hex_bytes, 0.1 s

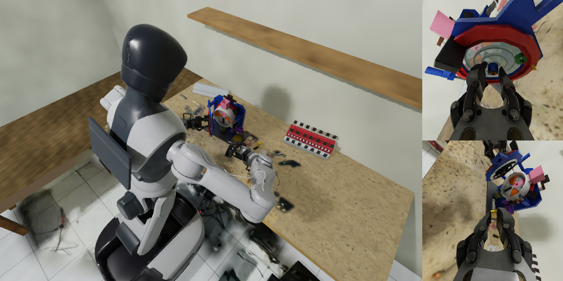R 141 969 756, -50 34 80, 42 -71 57, 11. L -16 999 966, 95 18 24, 4 71 -70, 22. Camera 1164, 0 77 63, 100 0 0

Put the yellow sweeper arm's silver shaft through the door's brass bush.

800800800800800800FFF7DD7F67AA7798A4820FFF
